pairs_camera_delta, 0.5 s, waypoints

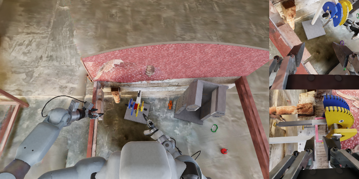R 72 200 1234, -55 -76 34, 0 -41 -91, 19. L -234 150 1057, 52 4 86, 78 39 -49, 59. Camera 1549, 0 -40 -91

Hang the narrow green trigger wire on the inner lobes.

R: position x=+53 y=+71 z=-46 rotation rx=-0.4 ry=-2.8 rz=-7.1 grip=+1 | L: position x=-99 y=+32 z=+24 rotation rx=+3.1 ry=+0.5 rz=-1.9 grip=+1
